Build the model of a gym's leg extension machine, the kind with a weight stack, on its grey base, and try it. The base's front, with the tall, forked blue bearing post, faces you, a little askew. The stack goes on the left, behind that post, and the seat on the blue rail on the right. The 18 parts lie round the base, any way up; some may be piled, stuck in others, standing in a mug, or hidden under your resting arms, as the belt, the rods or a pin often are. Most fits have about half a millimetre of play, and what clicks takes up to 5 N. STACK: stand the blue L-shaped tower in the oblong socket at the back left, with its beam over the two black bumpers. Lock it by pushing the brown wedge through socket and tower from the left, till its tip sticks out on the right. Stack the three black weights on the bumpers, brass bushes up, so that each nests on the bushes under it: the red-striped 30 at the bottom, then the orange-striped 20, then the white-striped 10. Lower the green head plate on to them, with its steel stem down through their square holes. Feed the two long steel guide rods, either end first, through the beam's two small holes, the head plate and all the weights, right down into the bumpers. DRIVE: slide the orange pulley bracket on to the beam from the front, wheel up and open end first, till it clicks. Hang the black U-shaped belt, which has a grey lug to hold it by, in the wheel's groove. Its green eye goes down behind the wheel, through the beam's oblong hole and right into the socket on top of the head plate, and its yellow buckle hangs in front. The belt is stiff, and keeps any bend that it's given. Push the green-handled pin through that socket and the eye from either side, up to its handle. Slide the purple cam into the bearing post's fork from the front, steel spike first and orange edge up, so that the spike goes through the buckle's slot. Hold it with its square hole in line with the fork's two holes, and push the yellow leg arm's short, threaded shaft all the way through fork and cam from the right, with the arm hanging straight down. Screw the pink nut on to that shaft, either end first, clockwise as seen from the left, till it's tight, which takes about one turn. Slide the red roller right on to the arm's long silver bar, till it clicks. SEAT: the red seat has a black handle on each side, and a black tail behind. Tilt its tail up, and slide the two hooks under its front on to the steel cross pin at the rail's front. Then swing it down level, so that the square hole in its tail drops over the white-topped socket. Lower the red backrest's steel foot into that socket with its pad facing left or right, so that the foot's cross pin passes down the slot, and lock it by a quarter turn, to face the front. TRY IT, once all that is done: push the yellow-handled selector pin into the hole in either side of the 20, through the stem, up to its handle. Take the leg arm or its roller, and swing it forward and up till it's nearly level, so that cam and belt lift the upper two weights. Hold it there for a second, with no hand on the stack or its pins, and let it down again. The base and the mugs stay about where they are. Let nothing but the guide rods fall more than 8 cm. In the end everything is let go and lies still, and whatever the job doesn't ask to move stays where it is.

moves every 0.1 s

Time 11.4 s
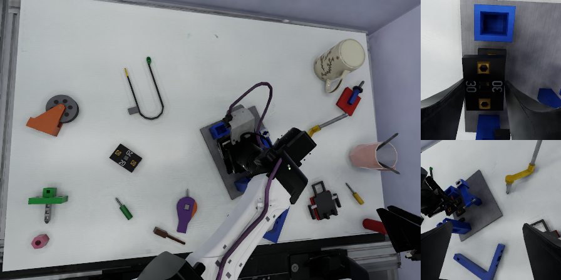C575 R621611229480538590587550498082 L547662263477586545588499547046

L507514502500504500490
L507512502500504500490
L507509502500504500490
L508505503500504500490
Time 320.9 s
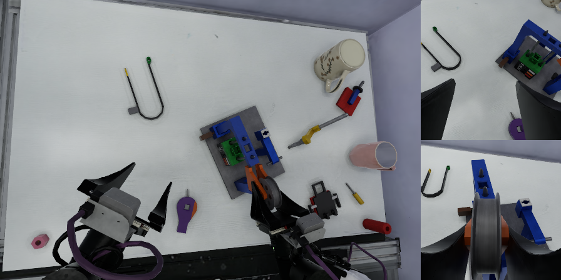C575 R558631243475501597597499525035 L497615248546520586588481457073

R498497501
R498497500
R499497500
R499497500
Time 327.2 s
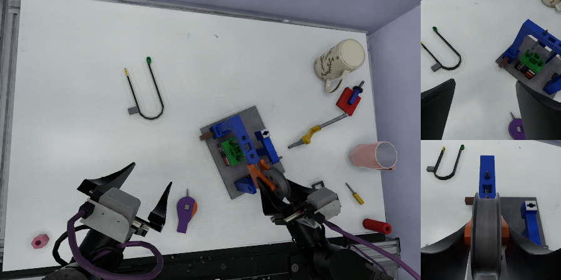C575 R558627247460522589591500541035 L497615248546520586588481457073

R497499507496500499490
R496499508496499499490
R496500507
R497500506
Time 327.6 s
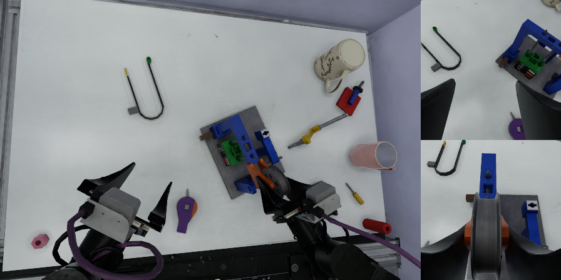C575 R558627247458526587590500543035 L497615248546520586588481457073

R498501505
R498501505
R498501505
R498500505
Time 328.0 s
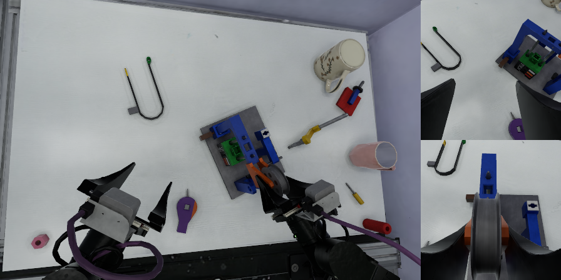C575 R557627248458527587590501543035 L497615248546520586588481457073

R499500503
hold
hold
hold
R499500503501501500507
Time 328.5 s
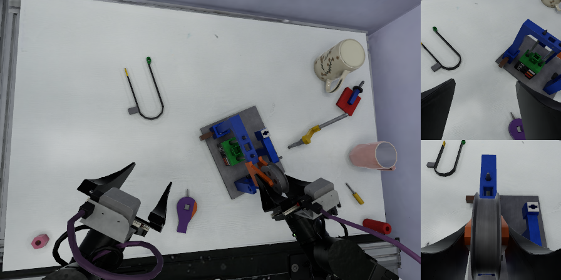C575 R557627249459527587590501543035 L497615248546520586588481457073

R497500505
R496500508
R496499508
R496499508
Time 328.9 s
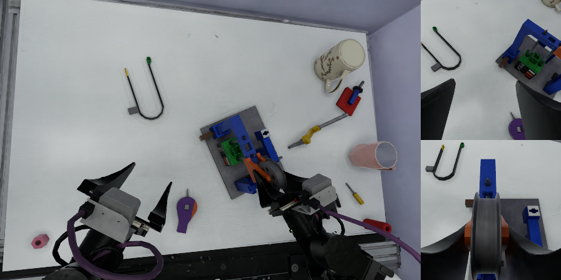C575 R556627251460526588591501541035 L497615248546520586588481457073

R497499507
R498499505
R499499503
hold
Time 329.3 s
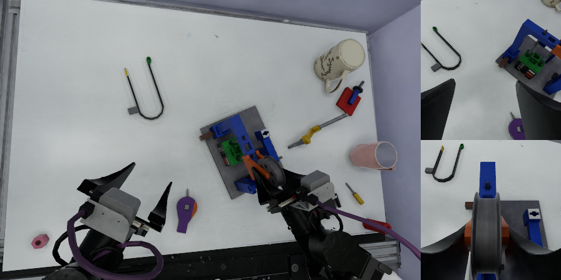C575 R555627252460526588591502541035 L497615248546520586588481457073

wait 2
R499498504501500499500
R498497506
R497497508
R497497509
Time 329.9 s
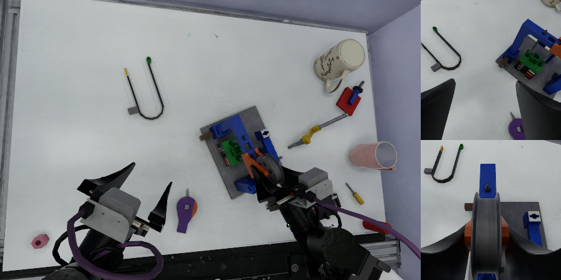C575 R555627254460526588591501541035 L497615248546520586588481457073

R497497509
R497498509
R497498507
R498498505
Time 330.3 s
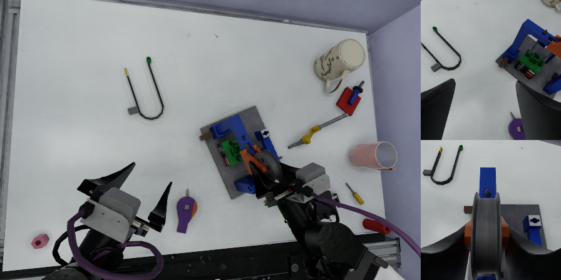C575 R554627256460526588591500541035 L497615248546520586588481457073

R499498503
R500498502
R500498501
R500498500
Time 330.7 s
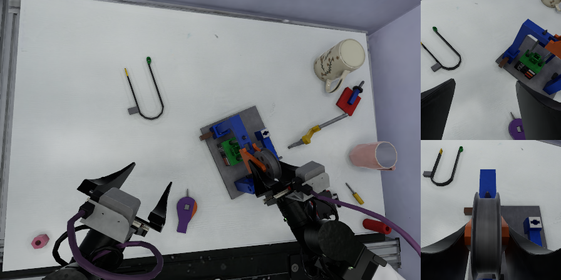C575 R554627256460526588591501541035 L497615248546520586588481457073

R500498500
R500498500
R500498500
R500498500
R500498500
R500498500
R500498500
R499498502
R498498505
R497497507
R497497508
R497496509
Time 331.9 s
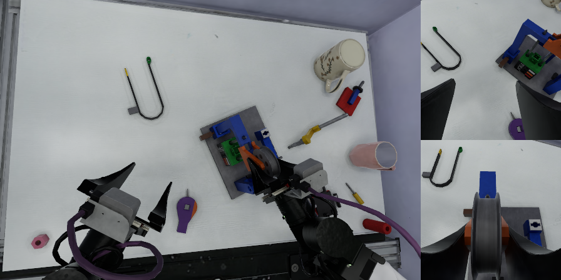C575 R553627258460526588591500541035 L497615248546520586588481457073

R497495509
R498496508
R499495505
R500496503
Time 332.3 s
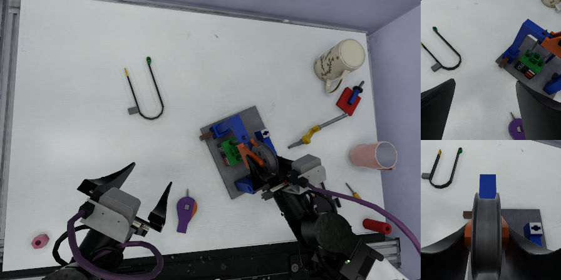C575 R552627259460527588591500541035 L497615248546520586588481457073

R500496503
R500495503
R500496503
R500496503
R500496502
R500496502
R500496502
R500496502
R500496502
R500496502
R499499501501500501519
R499501499500499500519
R498507496498499498516
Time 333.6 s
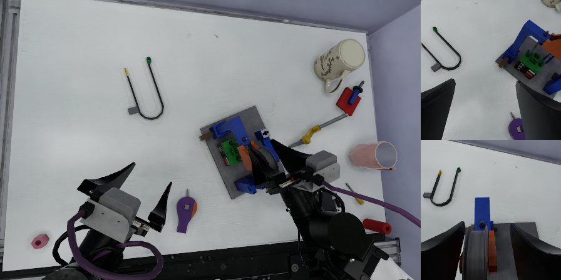C575 R553619263463517591593504537053 L497615248546520586588481457073

R496529485492495493500
R495539481489494490500
R495542480489493490500
R496540474489493490500
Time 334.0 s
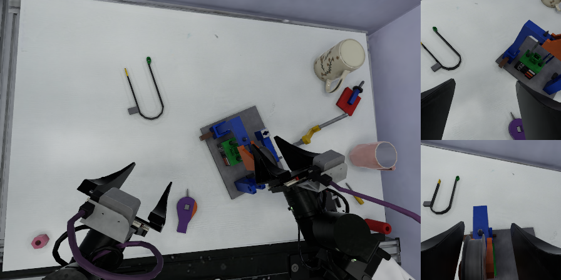C575 R553617264464514592593504536054 L497615248546520586588481457073

R498539468489492490500
R503538462489493490500
R508540458488494489500
R511546458487495488500
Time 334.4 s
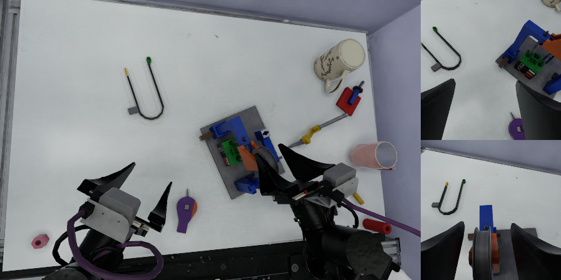C575 R554612259461511592592506538054 L497615248546520586588481457073

R511551461486496487500
R510555465486496486500
R508556469485496486500
R506556474486496486500
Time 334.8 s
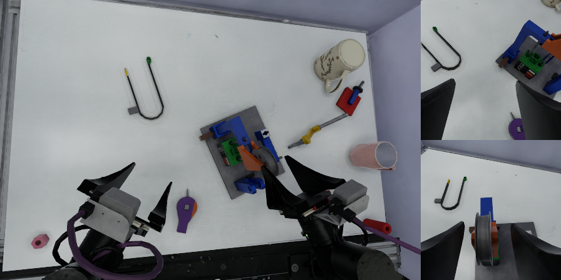C575 R556611253461511592592506538054 L497615248546520586588481457072

R506555475486496486500
R505555475486495486500
R505555474486495486500
R505553473486495487500
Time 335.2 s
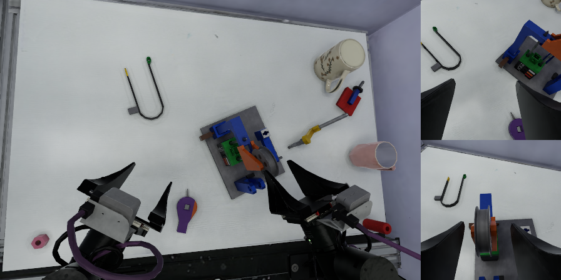C575 R558611251462511592592506538054 L497615248546520586588481457072

R505553475487495487500
R504554478487496487500
R503555481487496486500
R501556482487496486500
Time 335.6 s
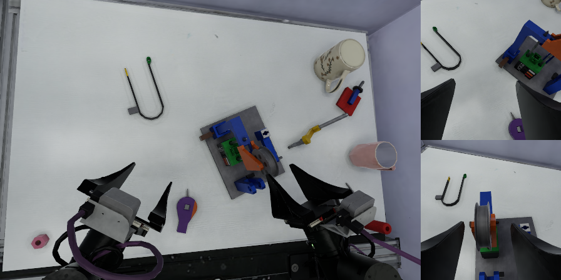C575 R558611249462511592592507538054 L497615248546520586588481457072

R501555482487495486500
R501555483487495486500
R502550485488495487500
R502538488490496489500
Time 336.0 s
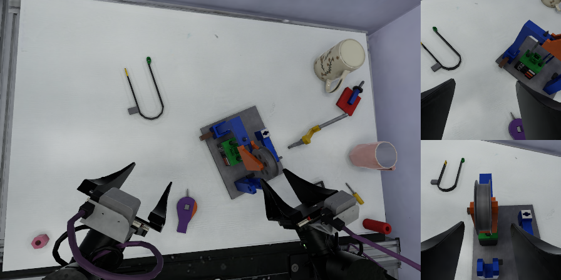C575 R559618247461518590592503539054 L497615248546520586588481457072

R501525492493497492500
R501515495495498495500
R501510498497499496500
R501506499498500497500
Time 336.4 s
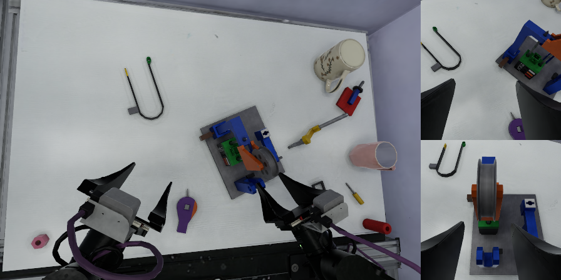C575 R559624245460526588591500542054 L497615248546520586588481457072

R501503501
hold
R500497501
R500496501
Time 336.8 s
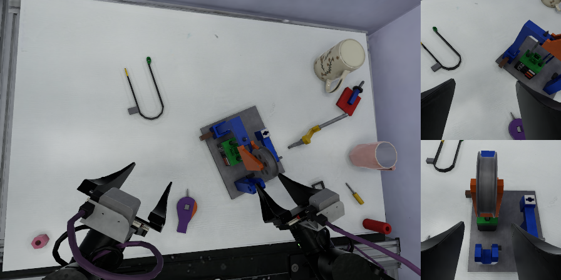C575 R559626244460528587591499542054 L497615248546520586588481457072

R500496502
R500496501
R500496501
R500496501
R500496501
R500496501
R503489497500497502500 L499500508496498500461
R507482494498493502500 L497501516491495500461
R512471485498489503500 L496502525487493500473
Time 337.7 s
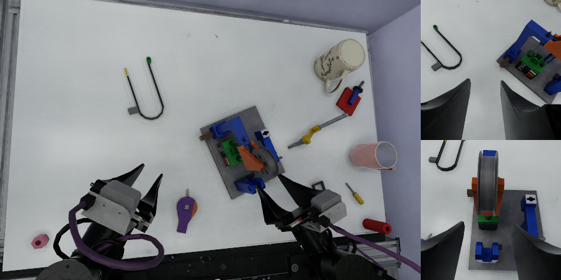C575 R560624243458528586590500544054 L497615251545524586589480459034

R515462479497485504500 L495503529485491500500
R514461474498483504500 L494504526485491499500
R515468469497482502500 L494505524485490499500
R515478465496481500500 L494505524485490499500
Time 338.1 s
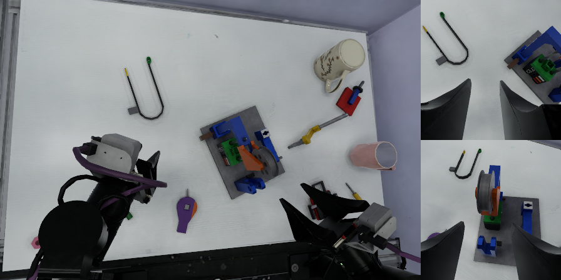C575 R566610238446524581584508554054 L495618261538538585592475470034

R516482462495480499500 L494507525484490500500
R517483460496481499500 L494512525483489501500
R518483457497481499500 L494515524483489501500
R517486456497481499500 L494516523484489501500
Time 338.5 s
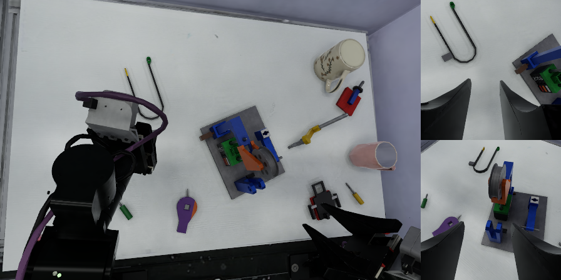C575 R572603227434523572575511565054 L494621270529551581595473483034

R518489454498482499500 L494518522484489501500
R517491454498482500500 L493519522484489502500
R516494452498482500500 L494520522484489502500
R517494454498483500500 L493524523483488503500
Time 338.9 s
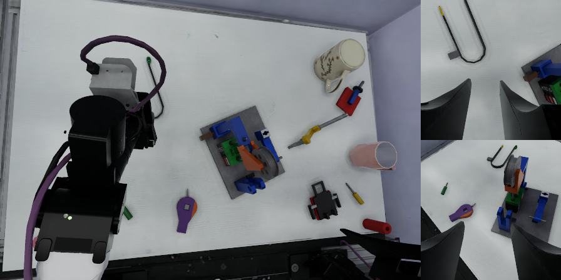C575 R579598215425521562565514574054 L492628279521563575596473496034

R515494454499484500500 L492529524482488504500
R511497460499486499500 L493526518484489504500
R507500467499487499500 L492530516484489505500
R505501474499489499500 L492532514483488505500
